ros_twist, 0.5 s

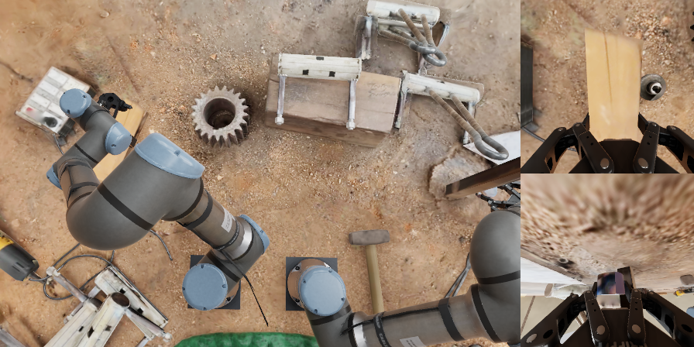R 303 -724 60, 53 63 -57, -76 64 0, 56. L 450 490 60, -1 0 -100, -33 -94 0, 85. Camera 80 -1 1235, 22 1 -98, 2 -100 -1

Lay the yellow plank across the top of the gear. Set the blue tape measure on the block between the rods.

right_twist: {linear: {x: 0.001, y: 0.000, z: -0.001}, angular: {x: 0.00, y: 0.00, z: 0.00}}
right_gripper: {position: 0.032}
left_twist: {linear: {x: 0.001, y: 0.000, z: 0.000}, angular: {x: 0.00, y: 0.00, z: 0.00}}
left_gripper: {position: 0.065}
